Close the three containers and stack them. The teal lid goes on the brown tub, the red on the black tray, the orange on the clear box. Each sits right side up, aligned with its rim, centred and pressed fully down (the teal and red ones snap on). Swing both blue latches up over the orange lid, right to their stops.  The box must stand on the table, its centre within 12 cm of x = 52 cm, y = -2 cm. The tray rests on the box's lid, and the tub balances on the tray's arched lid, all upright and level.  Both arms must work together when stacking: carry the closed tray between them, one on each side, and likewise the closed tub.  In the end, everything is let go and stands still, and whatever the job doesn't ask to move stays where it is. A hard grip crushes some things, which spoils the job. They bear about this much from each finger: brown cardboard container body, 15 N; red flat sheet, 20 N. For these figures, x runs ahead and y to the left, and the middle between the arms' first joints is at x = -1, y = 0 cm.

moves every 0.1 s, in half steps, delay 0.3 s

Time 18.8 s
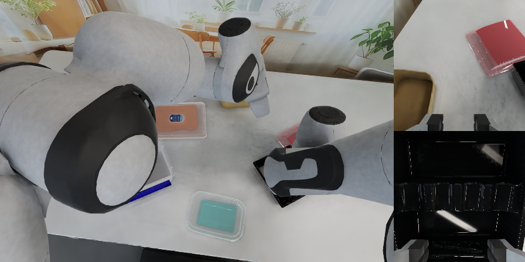C560 R576678309509598482590500544054e558537248 L549656371537593506516500401027e466556285

R498530500
R498520502
R504514497
R507510493
R510508486
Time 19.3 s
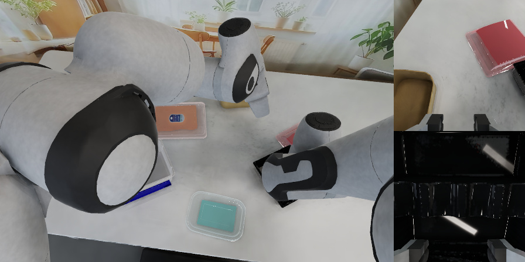C560 R575683308509598481589500545054e558539252 L549656371537593506516500401027e466556285

R511506478
R510506472
R507506468
R505502467500508500500
R505500467500512502500
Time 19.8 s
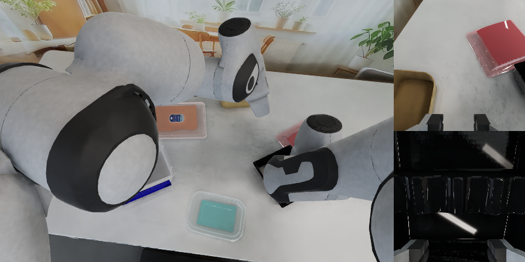C560 R577684307510598481589500545054e558539252 L549656371537593506516500401027e466557285

R504498461502518502500
R503494455502522502500
R500492447502528502500
R499490443502530502500
R495490442502532502500
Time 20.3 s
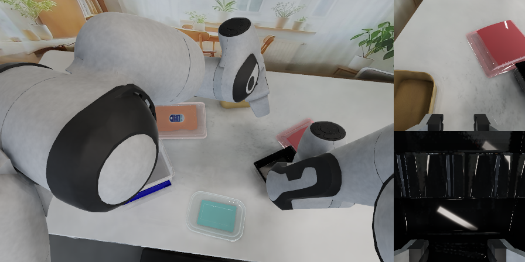C560 R579686303509598480591500542054e559539252 L549656371537593506516500401027e466557285

R495490442502532502500
R491490443502532502500
R491490443504534501500
R489490443505534503500
R489490443505534503500
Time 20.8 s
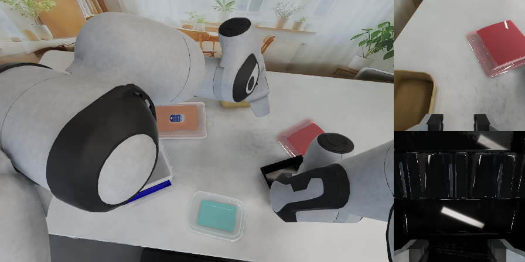C560 R579686294507597479596499529054e559537249 L549656371537593506516500401027e466557285

R487490441503534504500
R487490441502532502500
R485490442502532502500
R483492444502532502500
R481492444502534502500
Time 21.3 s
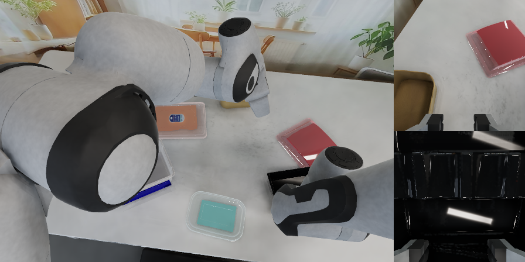C560 R578686286503598478599500514054e560535245 L549656371537593506516500401027e466557285

R481492444502534502500
R479492447504532501500
R479490447504532501500
R482490452502528502500
R483490458502526502500
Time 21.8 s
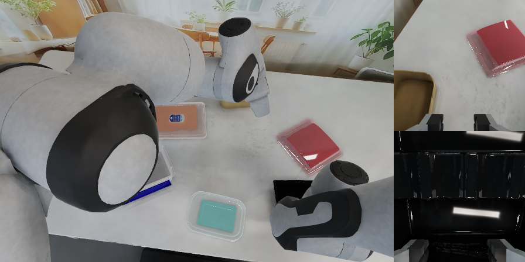C560 R576686277500598478600499498054e559534242 L549656371537593506516500401027e466557285

R489492471502520502500
R493492481502514502500
R498492498502512500500
R500490512502510500500
R501480520502510500500
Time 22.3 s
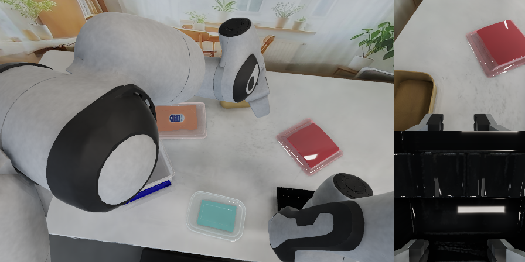C560 R574685271498598478599500488054e559532239 L549656371537593506516500401027e466557285

R502470524502508502500
R499456516500508502500
R497444509498508502500
R494452501498508502500
R495464495498506500500
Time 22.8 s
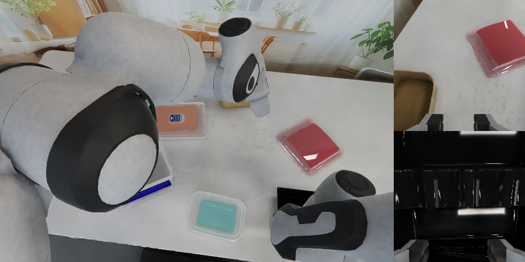C560 R574683274498598480599499486054e559531237 L549656371537593506516500401027e466557285

R496478490498506500500
R496490486496506501500
R495494485496506501500
R495496485496504501500
R498496486
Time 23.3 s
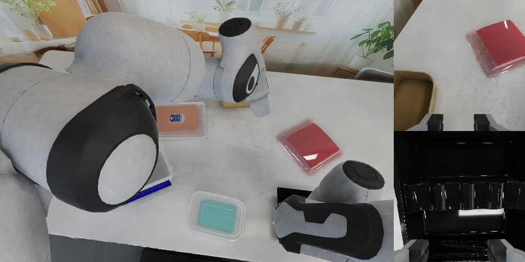C560 R574678277497598481599500485054e558529230 L549656371537593506516500401027e466557285

R499496492
R499496496
hold
hold
hold
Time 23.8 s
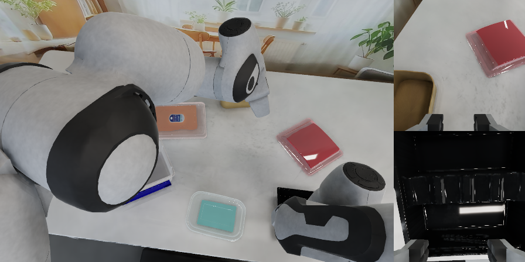C560 R574677275496598479599500483054e558529228 L549656371537593506516500401027e466557285

hold
hold
hold
hold
hold
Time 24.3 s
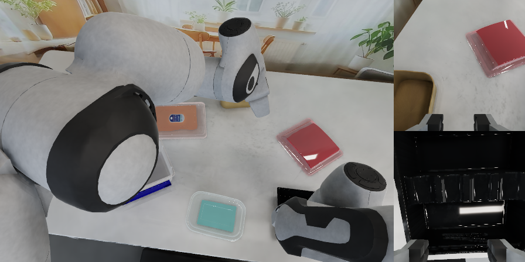C560 R574677275497598480599500483054e557528227 L549656371537593506516500401027e466557285

R509492507500496500500 L497490496500498500527
R518480511502492500500 L495482495500498500527
R534478525504482499500 L488482490500496500516
R548478537508474499500 L483484484
R565484550510464500500 L476494476500494500500
R578492558511456502500 L469502469500492500500
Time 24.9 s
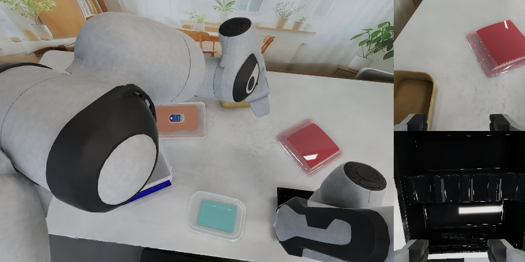C560 R575676275497598480599500485054e558528227 L549656371537593506516500401056e466556285

R564498546509464503500 L471502472500492500500
R567506554508462501500 L471504470502490498500
R568512560508456501500 L472504466502490498500
R557514552508464501500 L477502469502490498500
R562516561509460503500 L478504465502490498500
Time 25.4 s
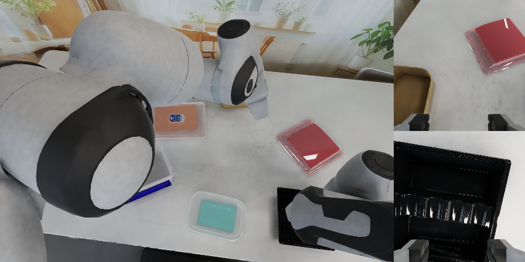C560 R584672283501599485600500504054e559528227 L547656369536593506518500402053e465555284

R566516568511456502500 L480504463502488498500
R554516558509464503500 L483502468502490498500
R555516566511462504500 L486502462502490498500
R554518574511458506500 L489502459502490498500
R556516586513450508500 L494506452503488495500
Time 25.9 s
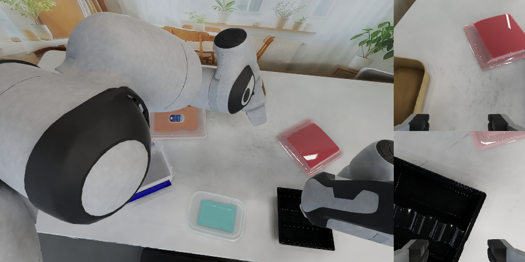C560 R593672291503600491596500527054e561530232 L545658365535593507521500402053e465553282

R560516594513446508500 L498508448503488495500
R558518596513446508500 L503508445502488498500
R556520596514446510500 L505508444502488498500
R552520597512446510500 L510506448502486498500
R548522596512444512500 L510508450504486497500
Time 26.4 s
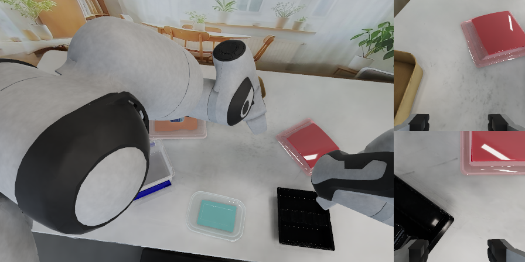C560 R602671303501600497585500552054e565533239 L545661359535593509526500403053e465551280

R542522595510444513500 L512510451504486497500
R538520595510444515500 L515512453504486499500
R533520594508444515500 L517512457504488499500
R529520595509444517500 L522512458504488499500
R525520593507446517500 L526512461504488497500
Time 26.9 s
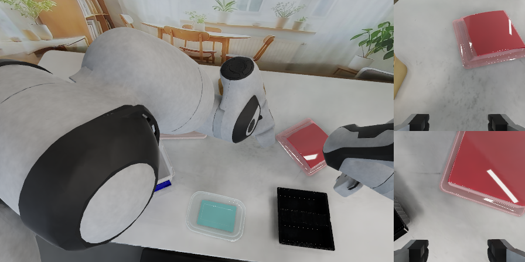C560 R610672317497600504563499578054e572538246 L549664351535593511531499405053e468551278

R523522594507446519500 L529514463504486497500
R519522590507446519500 L533518466502486498500
R517522591507444519500 L538522470502488500500
R514522587507444519500 L543524475504488499500
R512520585505444519500 L547526480504488497500
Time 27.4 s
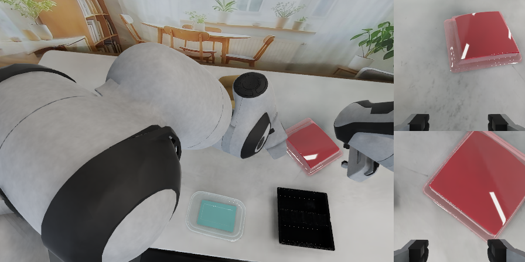C560 R615673330488599503534501594054e579544252 L555667344534593513536499407053e473551275

R511520581503444520500 L555526487504488497500
R511522579503442518500 L557526491504488497500
R510522575503442518500 L562528496504488497500
R508524574501442518500 L565528500506490497500
R505524570501444518500 L565528504506490497500
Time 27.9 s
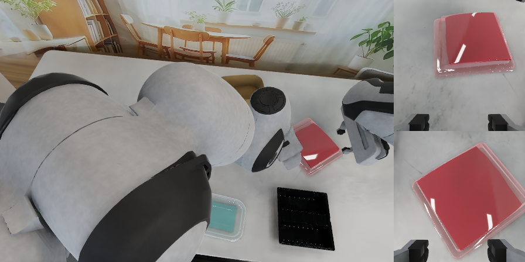C560 R616673342477597499502502600054e586552257 L563670338533593514542499409053e480553272

R505522568501444518500 L566528508504490497500
R502524562501448516500 L560530511504490497500
R503524556500454514500 L555528512504490497500
R501524546502466512500 L538524512504492499500
R500530538501474508500 L528526512
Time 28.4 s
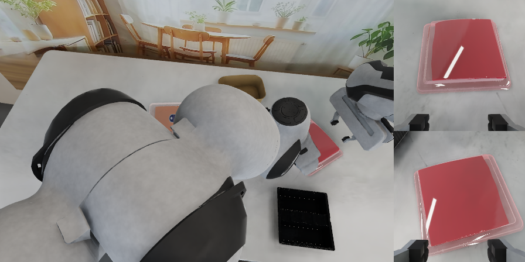C560 R616674351471595488470502595054e590561263 L574673336532593516546500411053e488558270

R499532531501480506500 L518528511
R496534527501482506500 L514528510
R494532527501484506500 L512528510
R494532525503486504500 L509526509
R494530523503488504500 L509526509
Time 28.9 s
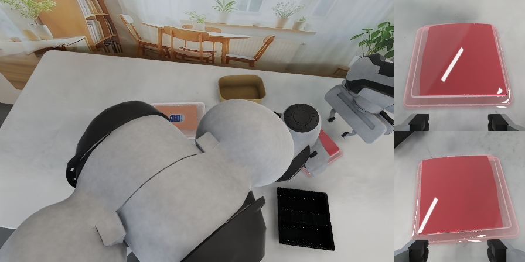C560 R617676355468593482455502590054e593569267 L580677336532593518549500413053e493563270

R493532521503490504500 L508526509
R493526521503490504500 L507522507
R493522521502490502500 L507516507
R493516521502492502500 L505510507
R493514519502492502500 L505508507
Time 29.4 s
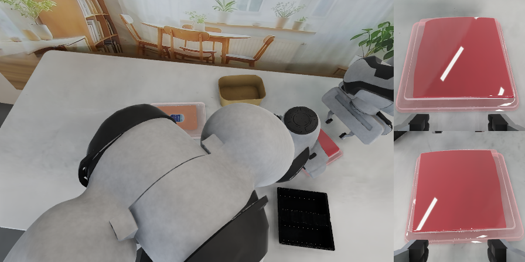C560 R617680355468593481453502588054e594572269 L580681336531593518549500413053e495566271

R493512519502492502500 L505506507
R493512517502492502500 L503506508
R494512515502494502500 L503506506
R496510511 L503506504
R501506506 L502504502
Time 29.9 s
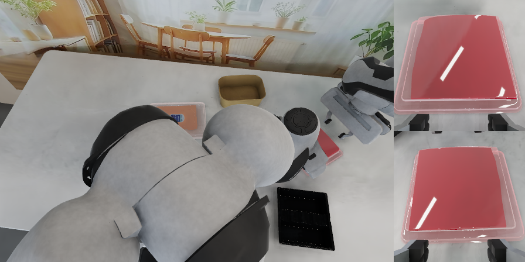C560 R617681356468593481452501587054e594574269 L581682337531593518549500413053e495567271

R504502501
R504498499
R502496498
R500496498
R498496498
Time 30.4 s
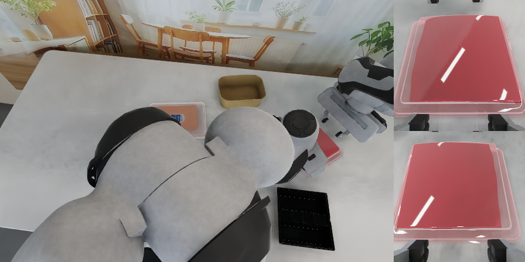C560 R616683358468593481449500586054e594576271 L581683337532593519550501413053e496568271

R496496499
R496496499
R496496499
R496496499
R498496498
R497496496
R499498496
R499498496
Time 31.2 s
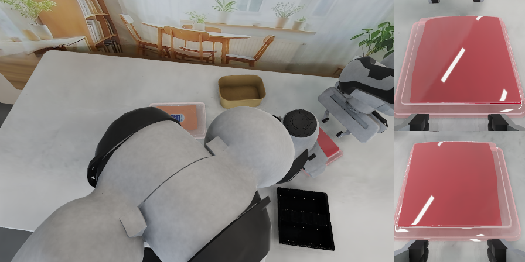C560 R616683358468593481449500586054e594576271 L581683337532593520550501413053e496568271

R499506496 L498506498498498500500
R501516494 L495516497
R503526493 L495524497
R503534493 L493534497
R502536498 L496532499
R502536502 L498528500
R501532506 L500520502
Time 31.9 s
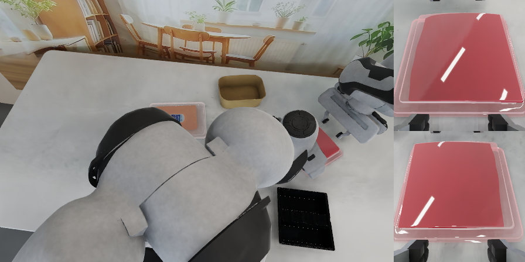C560 R616683358467593480450501586054e594576271 L581684337532593519550501414053e496568272

R501526508 L505512503
R502522510 L505506505
R502520510 L507504505
R502518510 L507504507
R501518508 L507504507
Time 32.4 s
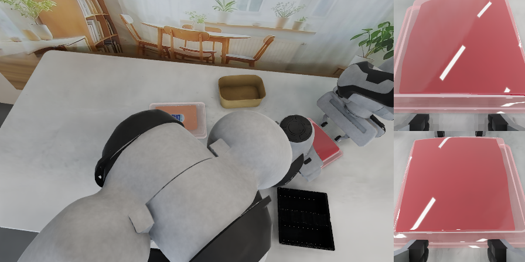C560 R616686356467592479450501586054e594577271 L580688336531593519550501414053e497570272

R501516506 L507504505
R498512502 L507504505
R498506500 L507502503
R496500499 L507502503
R493498495 L509500505
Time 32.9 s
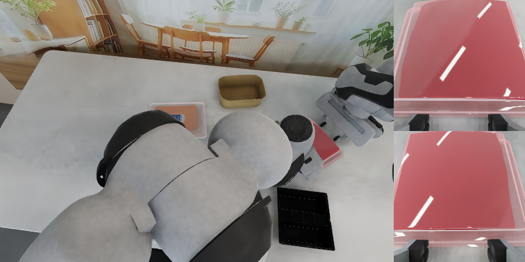C560 R616688357467593481450500587054e594578272 L581688337531593519551501414053e497571273

R491496493 L511500504
R489496492 L511500504
R486494490 L513500504
R486490488 L513500504
R482490487 L513500504
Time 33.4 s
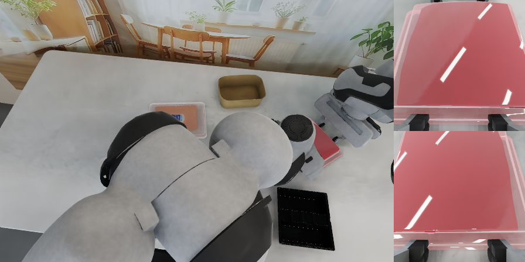C560 R615689357467593481450500586054e594578272 L582689338532593520551501414053e498572273

R481492485 L513500504
R479492483 L513500504
R479494485 L512500502
R481494485 L510500500
R481494485 L510500500
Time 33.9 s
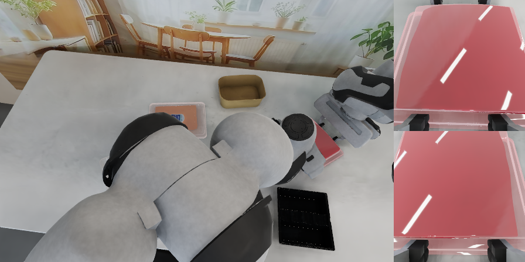C560 R615689357468593482450499586054e594578272 L583689339533592520551501414053e498573273

R481494485 L510500500
R481494485 L510500500
R481494485 L510500500
R481494485 L510498500
R481492485494498503500 L510498500
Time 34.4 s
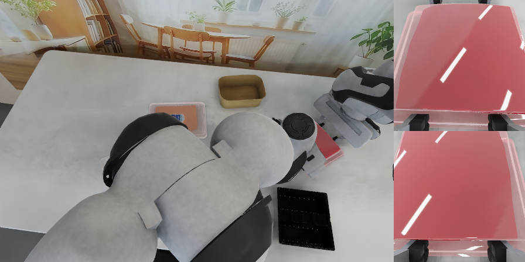C560 R615689357469593483450499586054e594577271 L583689339532593520551501414053e498573273

R481492485495498505500 L510496500
R482490487495498505500 L510494500
R482488487495498505500 L510492500
R482486487495498505500 L510490500
R482484487495498505500 L510488500
R482482487495498505500 L510486500
R482478487495498505500 L510482500
R482478487495498505500 L510480500
R481474485495498505500 L510474500
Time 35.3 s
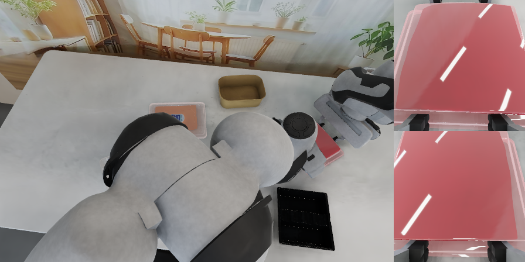C560 R615689357469594483450499586054e594576271 L583689339532593519551500414053e498573273

R481472485495498505500 L510470500
R481468485495498505500 L508464501
R481466485495498505500 L508458501
R481462485493500505500 L508448501
R481458485493500507500 L508442501
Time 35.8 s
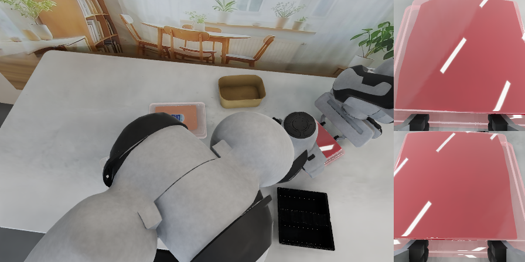C560 R615687357470594483449499586054e593575271 L583688339532593519551500414053e498573273

R479466485493500507500 L508448499
R477474483493500507500 L506456499
R475484484493500507500 L504464497
R475490482493500507500 L502470498
R475492482491500509500 L502472498
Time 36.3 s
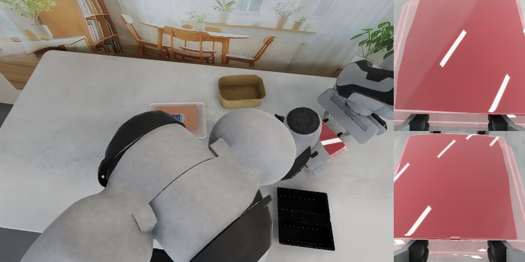C560 R616682357471594484449499586054e592572270 L584685339532593519551500414053e498571273

R475492484491500508500 L502472498
R475492484493500507500 L502472498
R475492484493500507500 L504470497
R475492484493500507500 L504470497
R475492484493500507500 L504470499
R475492484493500507500 L504470499
R475492484493500507500 L504470499
R475492484493500507500 L504470499
R474486478493502507500 L501466496
R471482470493504507500 L501460492502504498500
R467472461493506509500 L497452484502506498500
R466466451493510509500 L496442476502508498500
R462458437493514507500 L493430469502512498500
R458452428493516507500 L488422461502516498500
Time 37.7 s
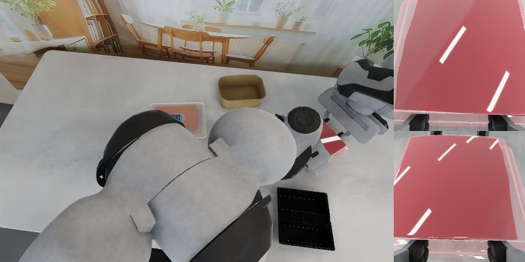C560 R616681357471594484449499586054e592571269 L584684339531593518550500414053e497570272

R452452413493520507500 L480420451501522496500
R447452399493524507500 L474422439501524496500
R442464388493526507500 L469432432501528496500
R438474380495528505500 L466444424501530496500
R441484400495524505500 L472454438503524495500
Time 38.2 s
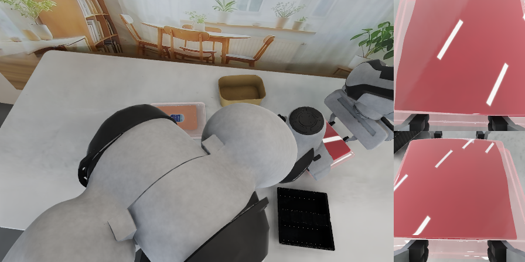C560 R615675349468594486455499590054e591562263 L582679333532594516545500411053e494564270

R441488400495524505500 L472460438503524495500
R441490398495524505500 L473462435505526493500
R445492412495522505500 L479462445505522493500
R445490408495522505500 L478462441505524493500
R442490404495524505500 L478462437505526493500
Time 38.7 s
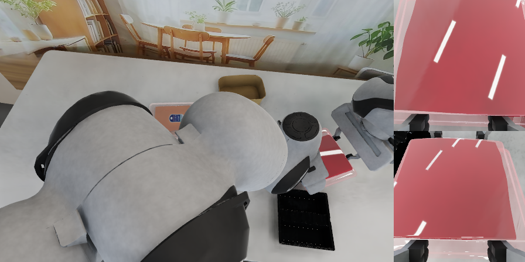C560 R611672333466594490469498595054e588550253 L577675322533594509532498405053e488556269

R444490418495520505500 L481462446505522493500
R443490412496522503500 L478462441505524493500
R441490408496524503500 L478462437507524493500
R445492422496520503500 L481464446507522493500
R444492416497520505500 L480464440507524493500
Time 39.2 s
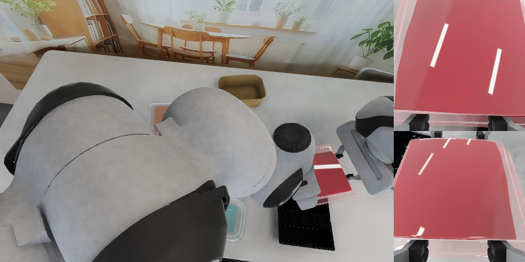C560 R608671318464593495482499598054e583542245 L572675312534594504519497402053e483552269

R443492412497522505500 L480464436505524493500
R446492426497518505500 L485466446505522495500
R445492424499518504500 L485466442505522495500
R446492428499516504500 L485466442507522495500
R450494441499512504500 L488468451507518493500
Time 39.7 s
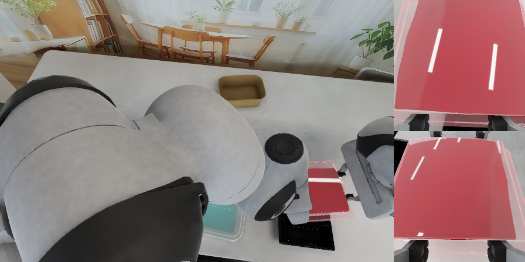C560 R604671304464593499496499600054e578536238 L568674302535594499506497400053e479549269

R453496447499510504500 L488470453507516493500
R456500454499510504500 L491474459505514493500
R457502460499508504500 L492476463505514495500
R462508466499506504500 L493482469505512495500
R466512475 L496486472505510495500
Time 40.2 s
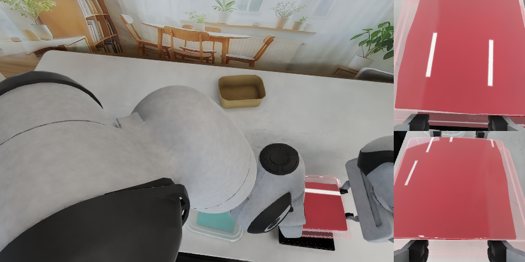C560 R601671292464593503506499600054e572532232 L565673294535594496496497400053e475546268

R467514481499502504500 L496488476505508495500
R470514489 L499488482505508495500
R472516492 L502492486505506493500
R475518496 L502496488505506493500
R477520498 L502500488505504493500
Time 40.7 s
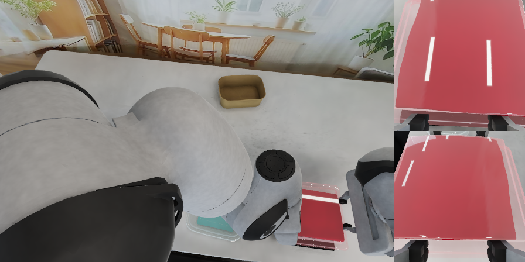C560 R599672286465593505511499599054e570531230 L563674290535594494491497400053e474546268

R478520500499498506500 L502500489505504495500
R478518503499498506500 L503498491503504495500
R479514505499498506500 L505494491503504495500
R481512505501498506500 L505492493505504495500
R481510507501498506500 L505490495505504495500
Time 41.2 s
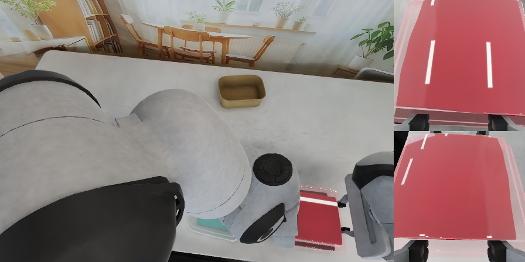C560 R598674284465594505513500599054e570531230 L562675289535593494490498401053e475546269

R481510507501496506500 L505490493505504495500
R479510507499496506500 L505492493503504495500
R481508507499496506500 L505492493503504495500
R481508507499498506500 L505490495
R483508507499498506500 L505490495
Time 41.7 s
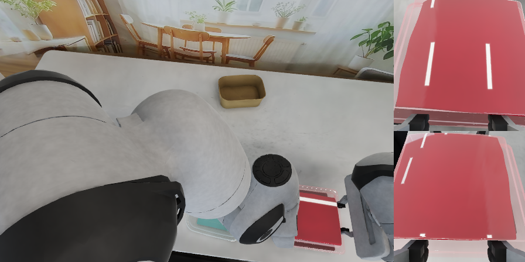C560 R598674284465594505513499599054e571532231 L562676289536593495490498401053e475547269

R483506507499498506500 L505490495
R483506507499498506500 L507490495
R483506507499498506500 L507490495
R483506507499498506500 L507490495
R483506507499498506500 L507490495
R483506507499498506500 L507490495
R483506507499498506500 L507490495
R483506507499498506500 L507490495
R481514507499498506500 L505492493
R479520509 L501492494
R479526509 L501496494
R480528511 L501500494
R482528511 L503504493
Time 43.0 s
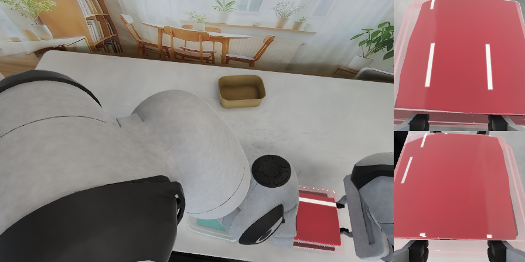C560 R598675284465594505513499599054e571532231 L562676289536593495489499401053e475547269

R482526511 L505506493
R484524513 L505508495
R484522515 L505508495
R484522515 L506510497
R484522517 L506510497
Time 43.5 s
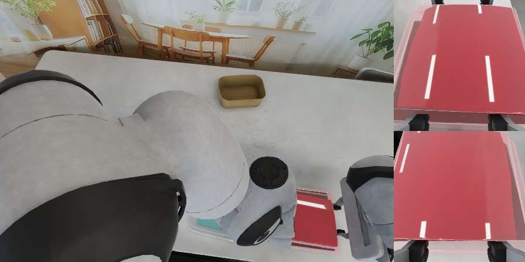C560 R597678284465593505513500599054e574533233 L561677289536593495489499401053e475547269

R484522517 L508512497
R486522516 L508512497
R486520516 L508510497
R486516516 L510504496
R488514516 L510502496
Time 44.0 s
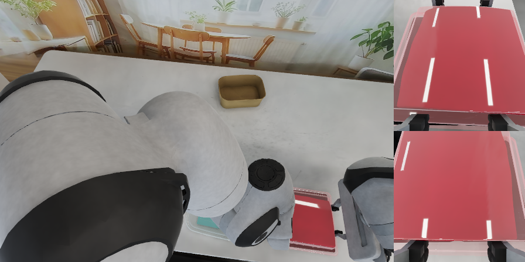C560 R597680284465593504513500599054e575534234 L561679288537593494489498401053e476549271

R488514516 L510500496
R488514516 L510500496
R488514516 L510500496
R488514516 L510500496
R488514516 L510500496
R488514516 L510500496
R488514516 L510500496
R488514516 L510500496
R488514516 L510500496
R488514516 L510500496
R500502510501500504500 L498496500
R513492506500500502500 L486492504504502499500
R527484502 L473486506
R538478498 L457480509502500500500
R544454497 L448456506
R549430500 L441436501503500504500
R547418503 L433430499503496506500
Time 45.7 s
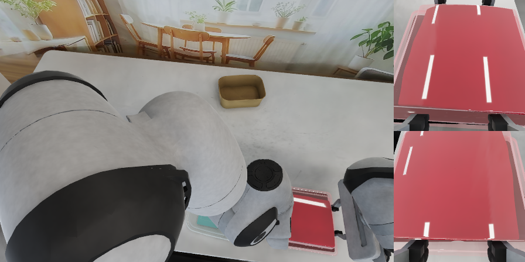C560 R597681283464593504513500599054e576534234 L561679289538593495490499401053e475549271

R539414504 L424430494504492510500
R535428503 L408450493502480514500
R532444499 L394470493501472516500
R534458497 L377486493499462518500
R536466496 L368492495497454519500
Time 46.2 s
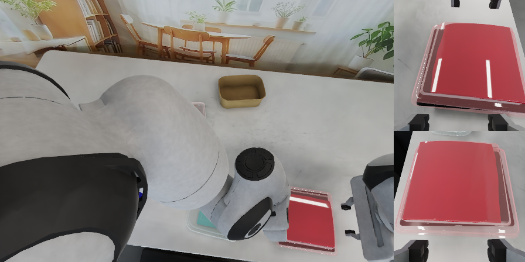C560 R601672283463593505513499599054e571532230 L557670293541591498494500400053e467544270

R532474497 L392494493499464516500
R535472501 L390494497501462516500
R536470500 L387494500500458514500
R533472501 L403494499502466512500
R536470500 L393494501502462514500
